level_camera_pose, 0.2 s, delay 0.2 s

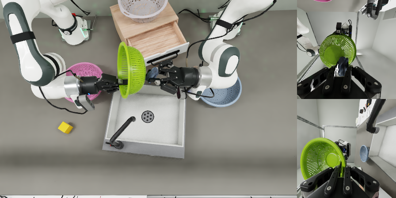R -118 648 304, 100 4 8, -4 100 -5, 13. L -9 563 291, -94 -33 -11, 12 0 -99, 31. Camera 1026, -3 94 34, 100 4 0
R471662326600504508496600495013 L498641323406467489512500401031

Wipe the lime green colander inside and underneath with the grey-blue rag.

R471663326600506508495600495000 L493648339406468491510499400000
